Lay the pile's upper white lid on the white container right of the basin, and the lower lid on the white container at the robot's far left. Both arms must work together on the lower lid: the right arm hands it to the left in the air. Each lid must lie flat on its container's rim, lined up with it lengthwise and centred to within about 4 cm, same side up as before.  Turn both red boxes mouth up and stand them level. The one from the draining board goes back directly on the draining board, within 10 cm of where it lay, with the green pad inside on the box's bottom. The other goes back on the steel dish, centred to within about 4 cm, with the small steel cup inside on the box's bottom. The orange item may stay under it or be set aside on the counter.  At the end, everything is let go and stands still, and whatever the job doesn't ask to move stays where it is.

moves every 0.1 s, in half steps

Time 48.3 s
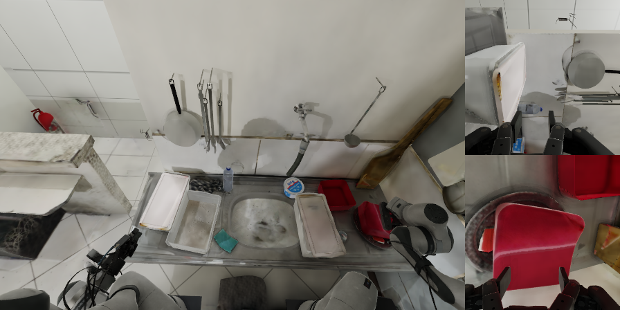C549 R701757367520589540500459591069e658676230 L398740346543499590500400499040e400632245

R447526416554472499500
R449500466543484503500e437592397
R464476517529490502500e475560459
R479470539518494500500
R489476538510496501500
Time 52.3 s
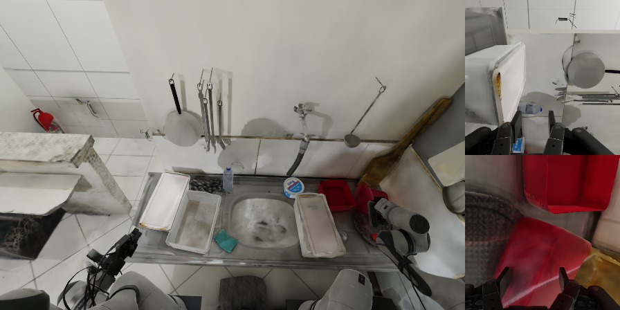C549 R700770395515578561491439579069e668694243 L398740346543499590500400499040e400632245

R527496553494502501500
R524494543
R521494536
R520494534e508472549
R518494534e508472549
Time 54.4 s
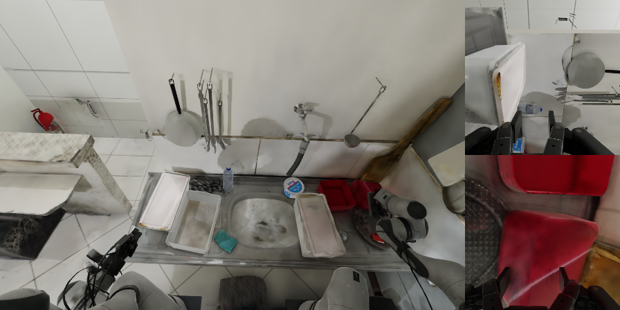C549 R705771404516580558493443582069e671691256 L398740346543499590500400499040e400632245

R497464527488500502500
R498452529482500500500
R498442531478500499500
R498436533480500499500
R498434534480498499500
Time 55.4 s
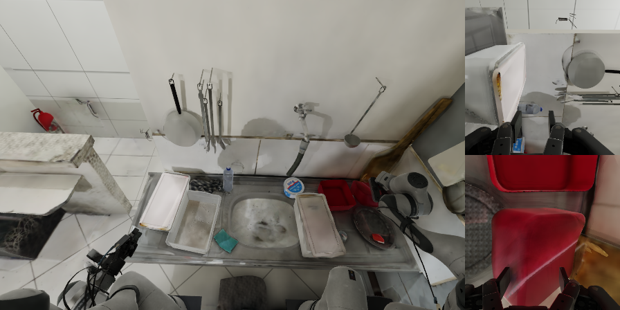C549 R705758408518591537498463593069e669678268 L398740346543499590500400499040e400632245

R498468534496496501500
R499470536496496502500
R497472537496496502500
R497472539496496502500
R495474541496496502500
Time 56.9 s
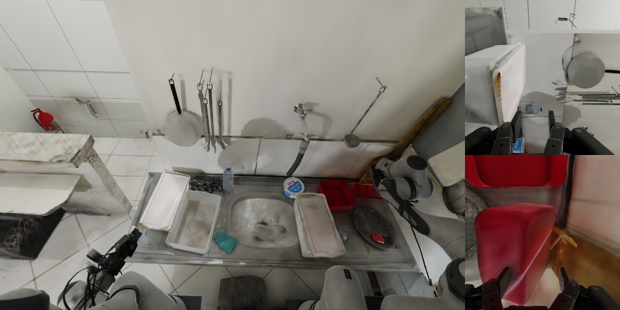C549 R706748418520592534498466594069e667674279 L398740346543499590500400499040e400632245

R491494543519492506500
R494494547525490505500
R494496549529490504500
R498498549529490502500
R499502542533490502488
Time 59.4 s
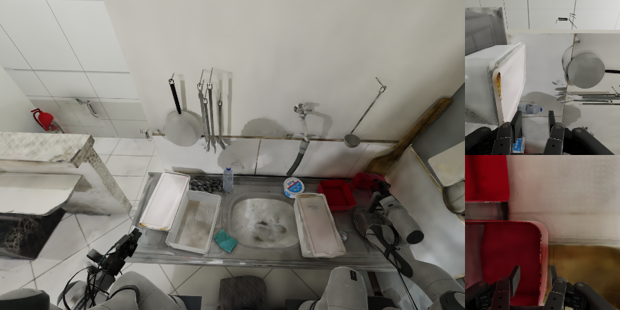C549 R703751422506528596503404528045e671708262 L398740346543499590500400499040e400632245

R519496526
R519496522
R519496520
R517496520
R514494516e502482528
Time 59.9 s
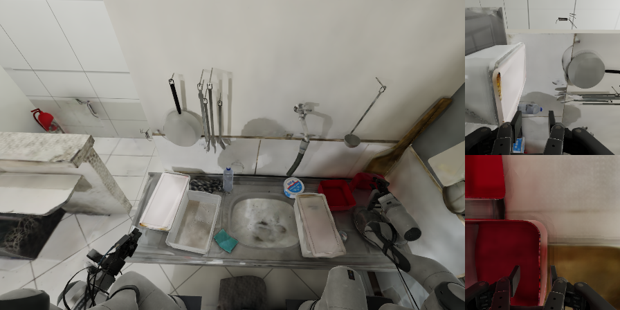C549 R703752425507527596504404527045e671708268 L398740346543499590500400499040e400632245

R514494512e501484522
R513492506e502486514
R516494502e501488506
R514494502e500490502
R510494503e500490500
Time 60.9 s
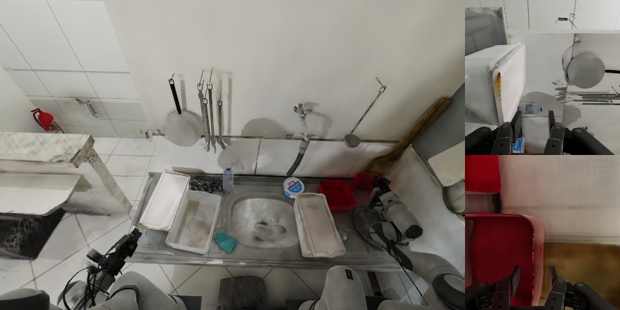C549 R705751427507528596503404527045e672704272 L398740346543499590500400499040e400632245

R498504498e500510484
Re500512484
Re500512484
Re500512484
Re500512484
R498500500500500500460
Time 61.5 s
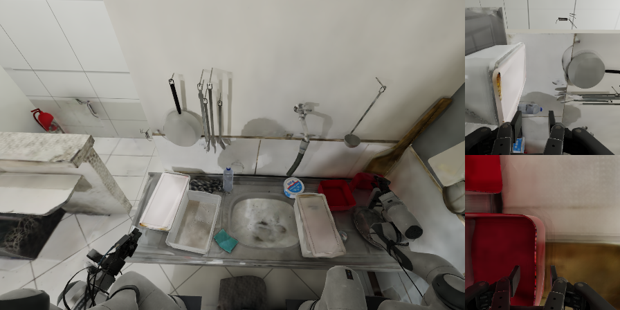C549 R705751426507528596503404528044e672704272 L398740346543499590500400499040e400632245

R498500500500500500460
R498500500500500500460
R498500500500500500469
R500500500500500500479
R500500500500500500489
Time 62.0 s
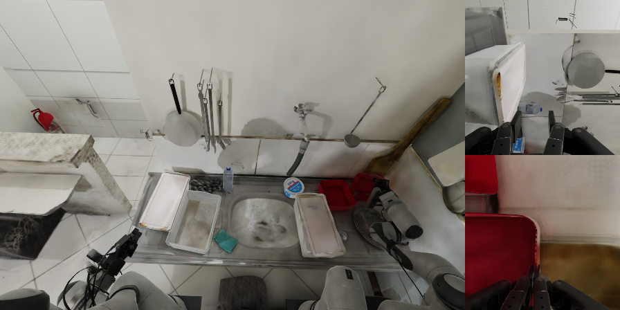C549 R705750427507526596502404526004e672704272 L398740346543499590500400499040e400632245

R502514498e499512492
R501512496e499512492
R501512496e499512492
R504512498e499512492
R506512497e499512492
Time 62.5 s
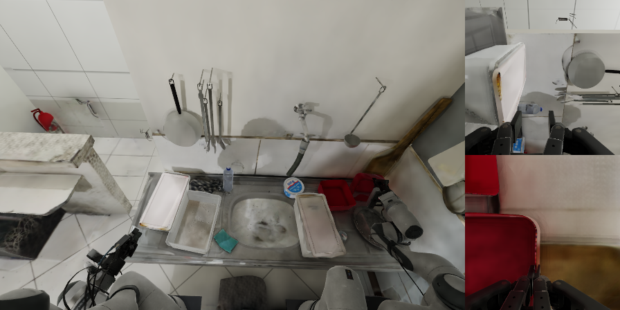C549 R705750427507527596502404527004e672704272 L398740346543499590500400499040e400632245

R506512497e499512492
R506512499e499512492
R503480490494508499496e496548440
R502450482490512497496e493550412
R493420465479512491496
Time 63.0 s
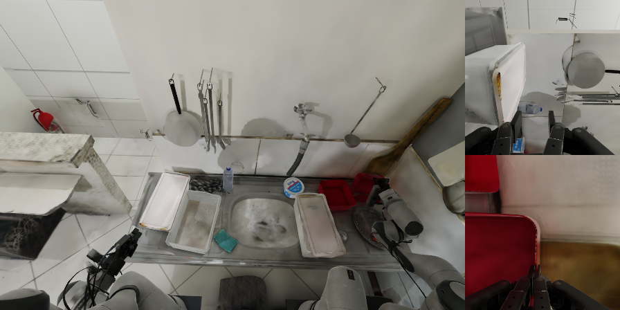C549 R706749426511534594504406533004e672704268 L398740346543499590500400499040e400632245

R483392448472508487496
R470382441456502483496e485316433
R460388439437498480497e467250462
R453426429421494480497
R452458421411490481497
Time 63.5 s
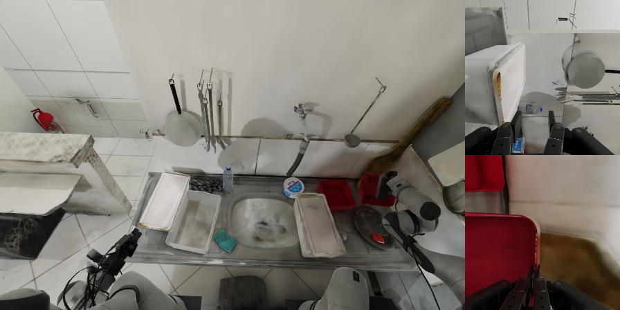C549 R705734418517558580500419559004e670685257 L398740346543499590500400499040e400632245

R454496409407488486497
R459524400408486492497
R464556404413484501497
R465576416418484508497
R466604436423486516497
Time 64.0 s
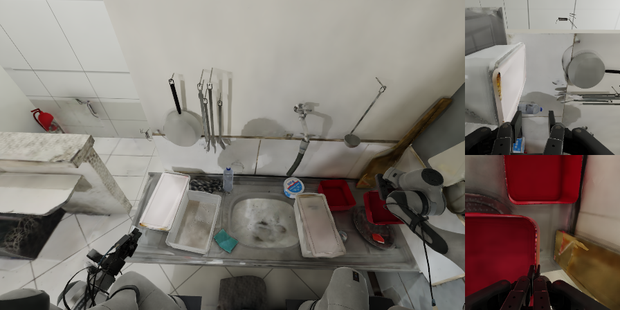C549 R699744399514593534496466594004e663663263 L398740346543499590500400499040e400632245

R470624457428486521497
R475630477440488522497
R480626488450490522497
R484598504470492518497
R486576514486492516497
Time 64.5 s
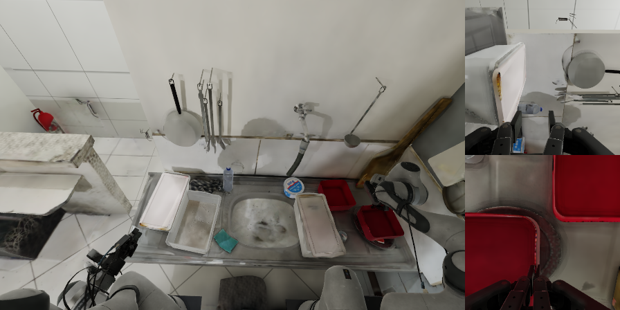C549 R696769391505600498496502600004e664667280 L398740346543499590500400499040e400632245

R488552520498492512497
R490536517502492512497
R492516519503492508497
R492506519505492507497
R489502522505492505497
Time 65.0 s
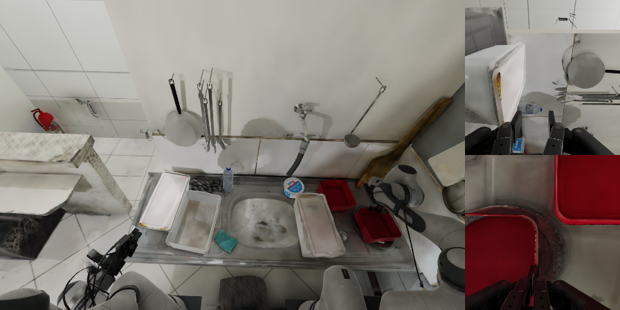C549 R696775391502600496496504600004e665671283 L398740346543499590500400499040e400632245

R489500522505492505497
R489500522505492505497
R489500522505492505497
R490500519505494505497
R492498517505496505497
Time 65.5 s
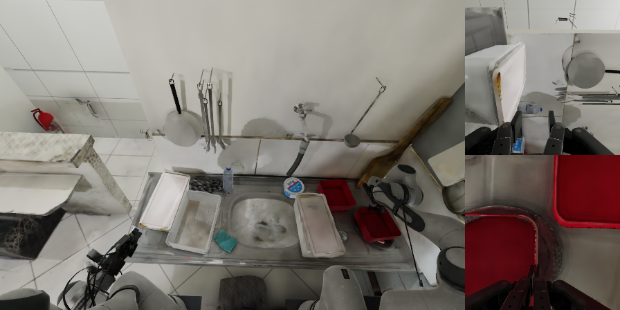C549 R696775392502600497493503600004e666671283 L398740346543499590500400499040e400632245

R494498513
R495496507
R496496502
R496498501
hold
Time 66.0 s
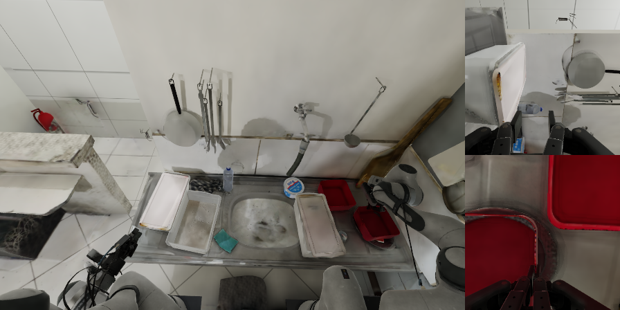C549 R695775393500600498493502600004e666672284 L398740346543499590500400499040e400632245

hold
hold
R500498498500500500540
R500498498500500500540
R500498498500500500540
R500500498500500498534
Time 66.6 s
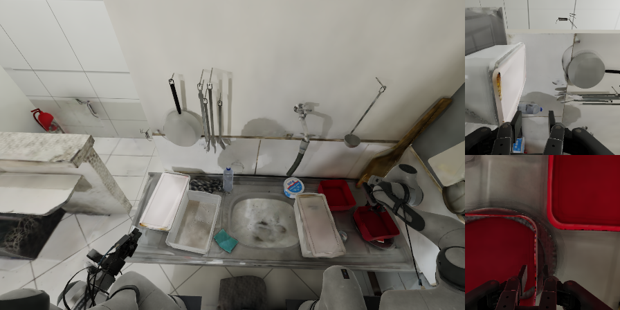C549 R695775394499600498493502600031e666672284 L398740346543499590500400499040e400632245

R500500498500500498524
R500500498500500498515
R499500496500500498505
hold
hold
hold
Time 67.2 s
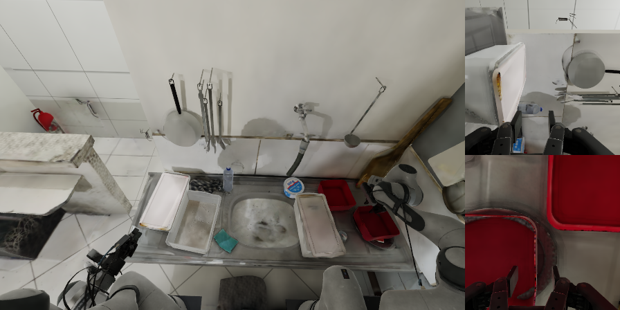C549 R695775394499600499492501600050e666672284 L398740346543499590500400499040e400632245

hold
R504498498
R504498498
R504498498
R499444494
R495390493
R455384459498504496530
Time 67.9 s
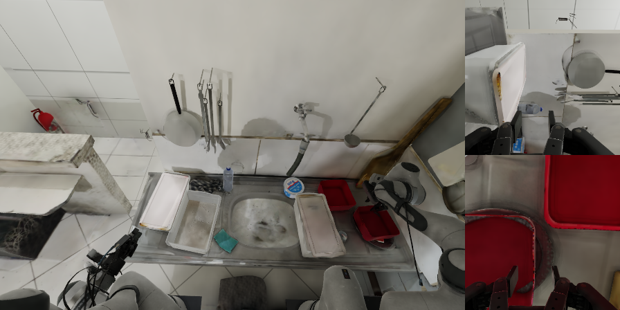C549 R694768395500600501492499600052e665669281 L398740346543499590500400499040e400632245

R410404425495508495530
R371448391493510493527
R349482372493512491517
R342500367495512491508
R346506366497514488500
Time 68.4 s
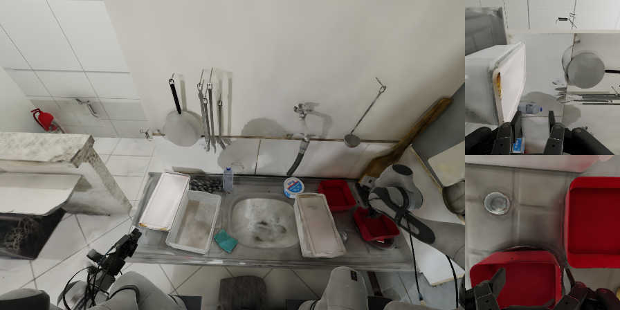C549 R671758379503600501497499600080e659655265 L398740346543499590500400499040e400632245

R361522371498512486500
R373538375498512486500e440440423
R416586394498508488500e469470460
R453626415499506492500
R484600452501506496500
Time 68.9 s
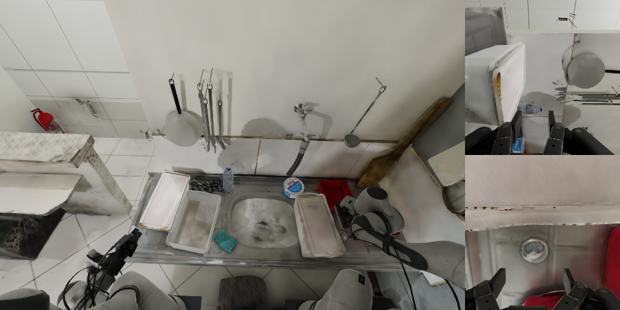C549 R651771358509600499501501600080e651647254 L398740346543499590500400499040e400632245

R499560480
R507520505
R510502517
R510498517
R510500515
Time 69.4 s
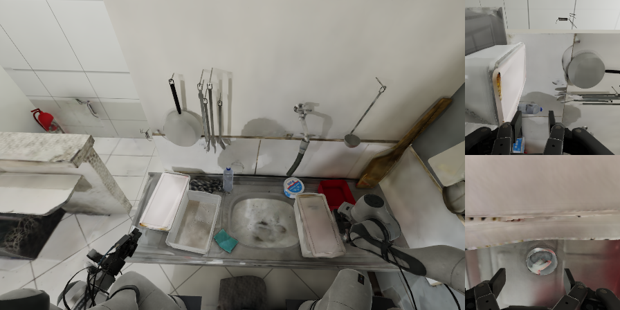C549 R650776356509600500503500600080e652648254 L398740346543499590500400499040e400632245

R511500511
R509502505
R506502501
hold
hold
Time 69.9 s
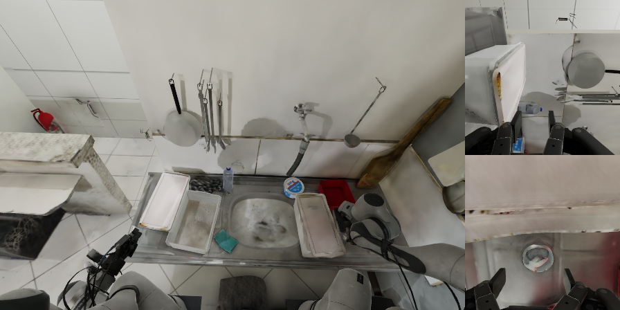C549 R651776357510600500503500600080e653648256 L398740346543499590500400499040e400632245

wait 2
R492524501499498504500
R485548506499498510500
R485564506499498510500
R487570510501500510500
R487550512503500508500
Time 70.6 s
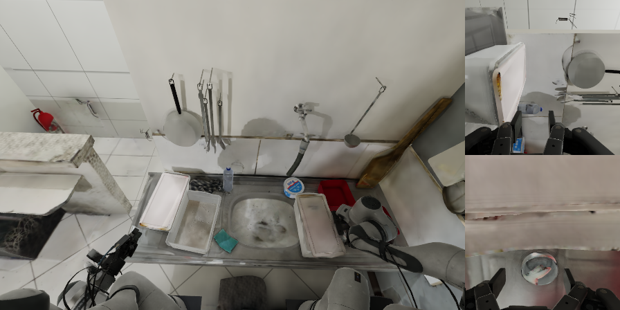C549 R651785357508600499502501600080e655651260 L398740346543499590500400499040e400632245

R487530512503502508500
R487514512503502508460
R489506511503502506460
R491504511503500506460
R491504509503500506460
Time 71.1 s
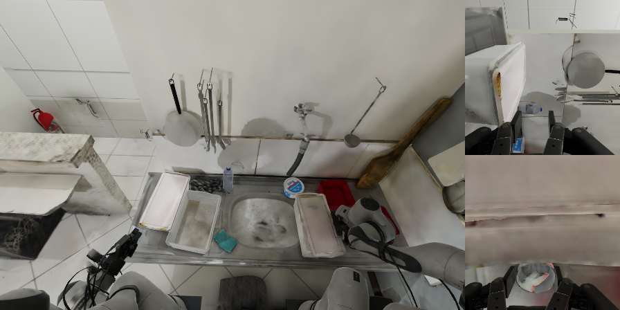C549 R650787357507600499503501600051e657653261 L398740346543499590500400499040e400632245

R491504507502500504460
R493504505502500504460
R494500501500500502460e505510491
R496500499500500502460
R496500499500500502460
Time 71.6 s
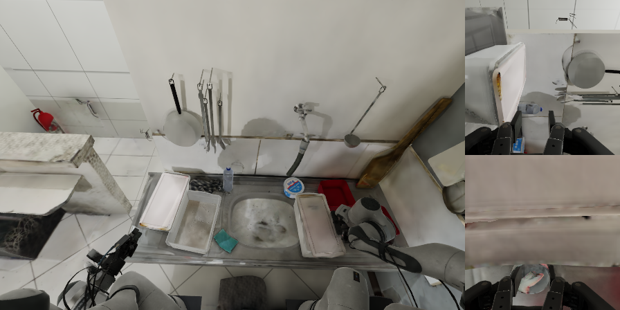C549 R650787359506600500503500600041e658654260 L398740346543499590500400499040e400632245

R496500497
R496500497
R496500497
R496500497
R495446495
R497394494
R503346494
R510326487
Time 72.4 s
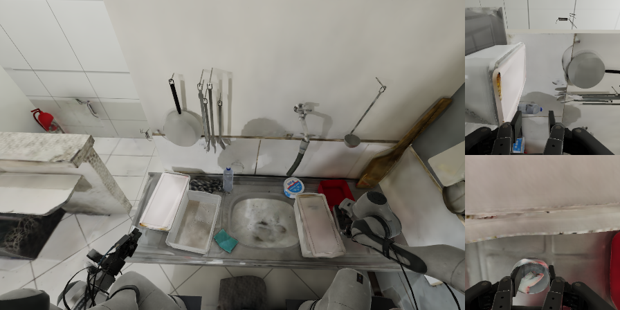C549 R650772361504600503505497600041e656652254 L398740346543499590500400499040e400632245

R556368493494496499490
R597416504492494499490
R632464522492494499490
R650486537492494501490
R655496549492496503490
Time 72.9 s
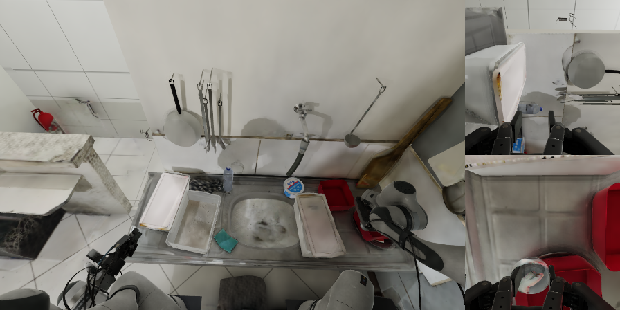C549 R672758363507600503505497600041e653651250 L398740346543499590500400499040e400632245

R655496559492494503490
R633518560495494505490
R612540556497494506490
R566572544497494506490
R532594532499494504490
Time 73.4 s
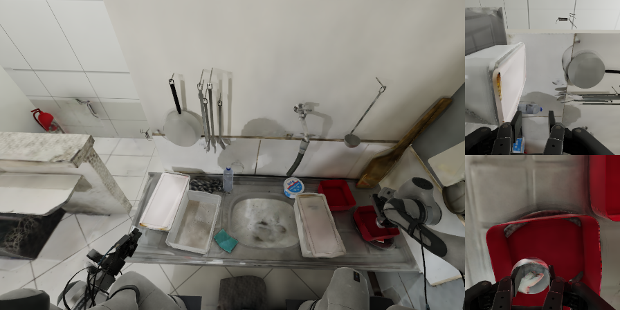C549 R695767369505600499505500600041e661658260 L398740346543499590500400499040e400632245

R511580527500494502490
R505558526502494500490
R507534525
R513522527503498496490
R515506524505498493490
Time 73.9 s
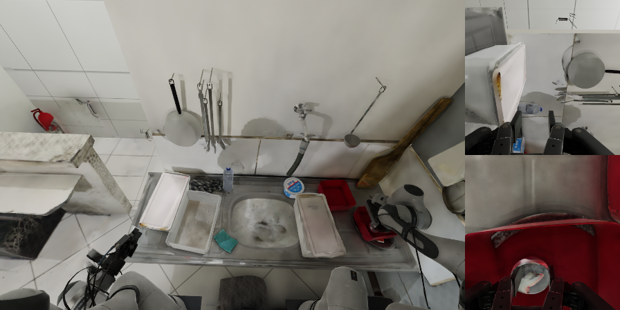C549 R694781369502600498503502600041e665666264 L398740346543499590500400499040e400632245

R515494524505498493490
R513490523503500496490
R511490521
R511488521
R511490521
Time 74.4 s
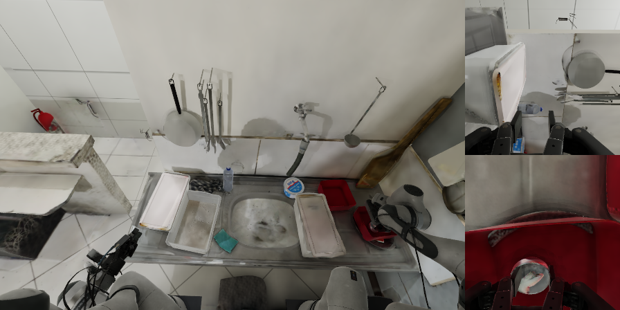C549 R695781370503600499503501600041e665667264 L398740346543499590500400499040e400632245

R510490517
R508490515
R507490509
R505490505
R504490499
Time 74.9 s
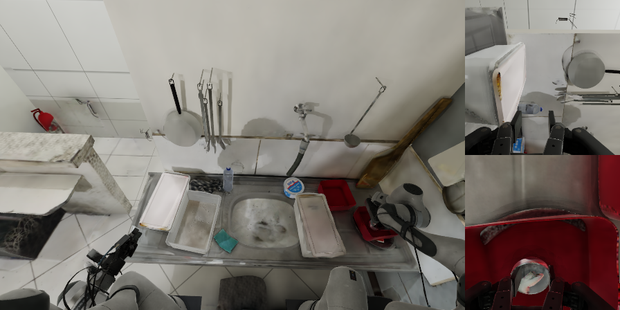C549 R696781373504600500503499600041e665667266 L398740346543499590500400499040e400632245

R501490496
R501492494
R499494494
R497496494
R493498495
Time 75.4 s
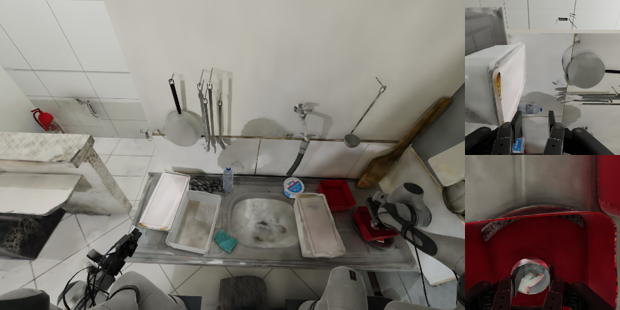C549 R697779373505600500503500600041e665666266 L398740346543499590500400499040e400632245

R494500497
R494502497
R494502499
R496502499
hold
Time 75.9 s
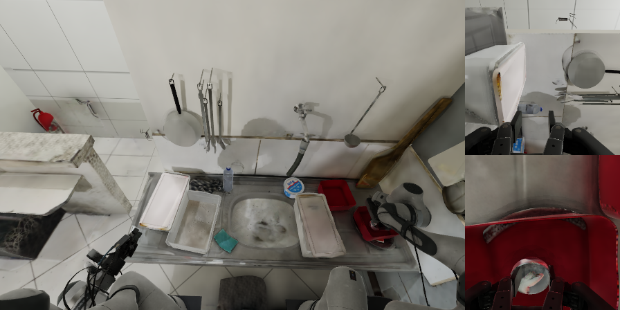C549 R696780372504600500503500600041e665665266 L398740346543499590500400499040e400632245

hold
hold
hold
R502498500500500500522
R500500500500500500522
R500500500500500500522
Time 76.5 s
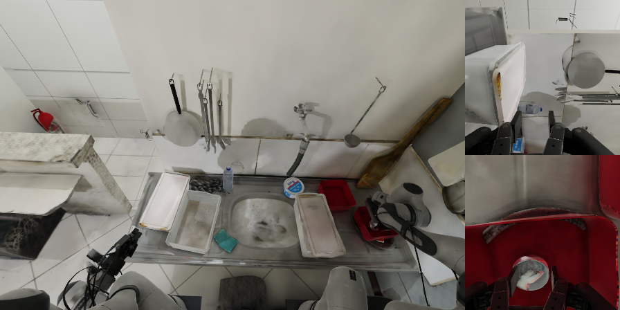C549 R696780372505600500503500600053e665665266 L398740346543499590500400499040e400632245

R500500500500500500514
hold
hold
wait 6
R500444500
R500386500
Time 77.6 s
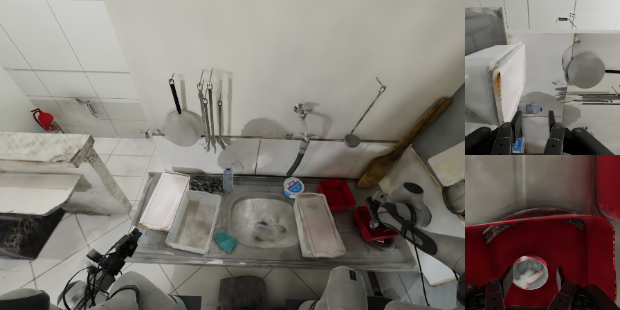C549 R696777373504600500504499600063e664664266 L398740346543499590500400499040e400632245

R491338495
R482312484
R432350470496502499527
R384396460496506499527
R345450451494512501524
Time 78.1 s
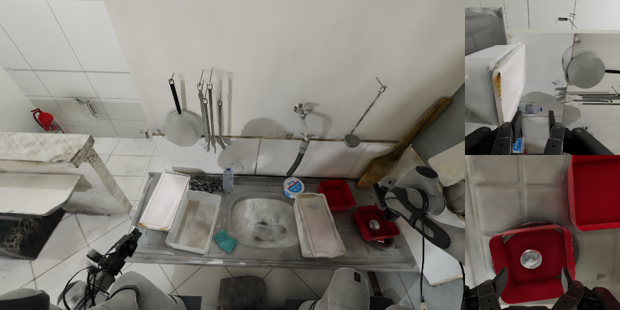C549 R685749374503600503507497600080e656651260 L398740346543499590500400499040e400632245

R326484446494516503514
R320498448496520502500e457462449
R323498454500520502500
R326496460502520502500
R326492464504520501500
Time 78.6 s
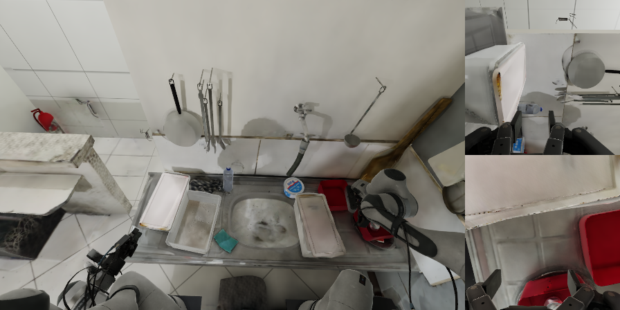C549 R649749367500600500518500598090e649644253 L398740346543499590500400499040e400632245

R329490467504522501500
R331488469504522499500
R331490471504522499500
R333490473504520499500
R334492477504520501500
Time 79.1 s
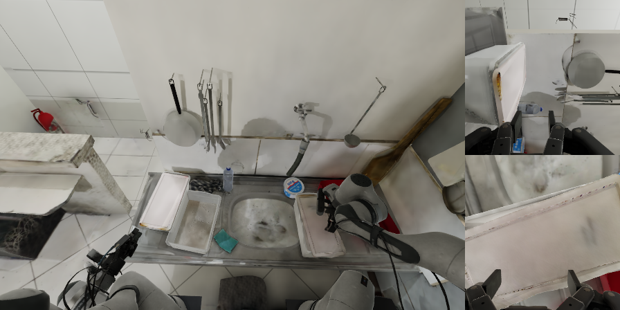C549 R614749361498600500530501595090e644639253 L398740346543499590500400499040e400632245

R334494481504520501500
R331496487506520501500e467464542
R328500492506518499500e461458559
R328504494504518499500
R328508496504518498500
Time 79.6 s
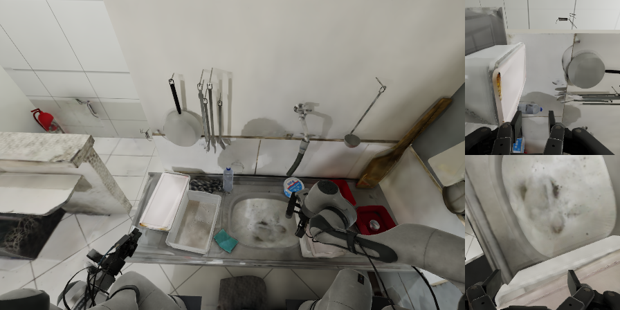C549 R580751355495600501542501591090e638633262 L398740346543499590500400499040e400632245

R329512500504516498500
R329514504506516497500
R329520506506516497500
R328522510505516495500
R327522516505514495500
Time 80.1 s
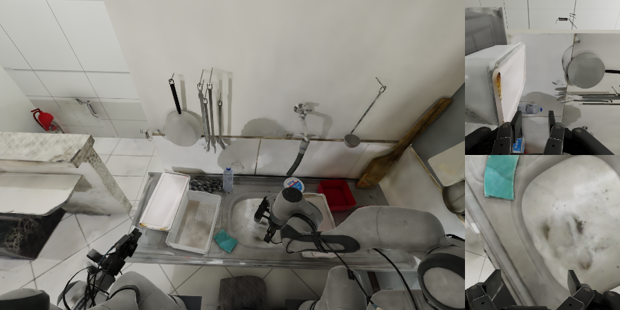C549 R546757351492600501552504585090e620625280 L398740346543499590500400499040e400632245

R325522522507514495500
R324524524509514495500e264468532
R322526527509514495500e239484491
R326526528511510493500
R371522529511502491500
